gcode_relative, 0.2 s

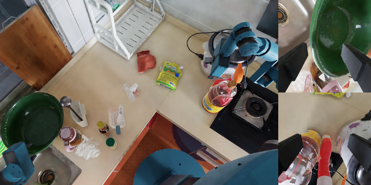R 394 -415 230, 1 -1 -100, 64 -77 1, 72. L 560 487 151, 48 -15 -86, 83 -26 50, 54. Camera 207 139 1074, 32 -22 -92, -56 -83 0

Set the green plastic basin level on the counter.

T2 G91 G1 X6.5 Y-2.3 Z-32.7
